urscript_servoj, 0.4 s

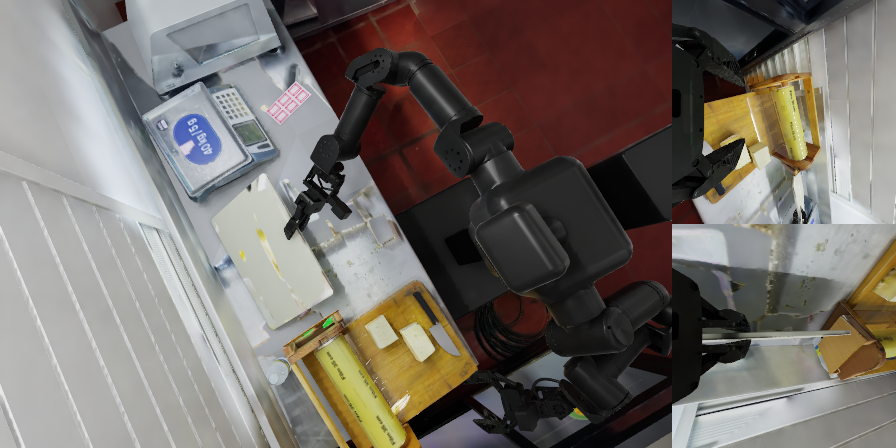R joints -20 -79 58 -106 8 3 -5, 477 -319 145, 75 37 -54, 58 0 81, 13. L joints 58 7 49 -160 27 48 -34, 259 333 253, 77 -23 -60, -26 -96 3, 95. Camera 431 -94 1454, -8 -14 -99, -89 46 0
servoj([-0.3481, -1.3715, 1.0190, -1.8416, 0.1360, 0.0523, -0.0951]) # right
rq_move(221) # right
servoj([1.0047, 0.1260, 0.8494, -2.7870, 0.4780, 0.8303, -0.5930]) # left
rq_move(0) # left

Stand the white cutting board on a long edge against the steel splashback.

servoj([-0.5869, -1.2693, 0.8246, -1.7607, -0.0152, 0.0922, 0.5782]) # right
rq_move(185) # right
